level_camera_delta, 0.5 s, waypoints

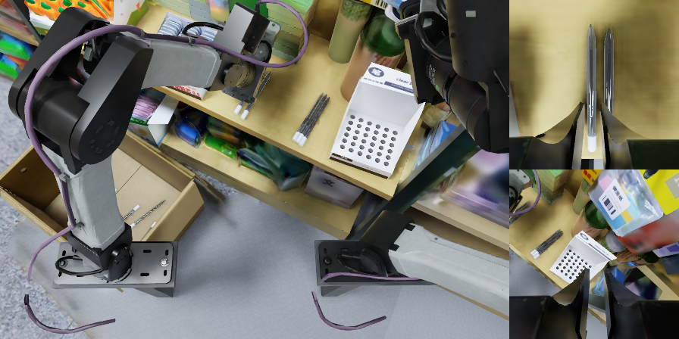R 196 341 295, -1 43 90, 92 -36 18, 15. L -7 690 475, 26 81 53, 89 2 -46, 16. Camera 1154, 1 92 39, 100 -1 0

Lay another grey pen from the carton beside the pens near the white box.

R500500500500500500499 L480429467517505488499
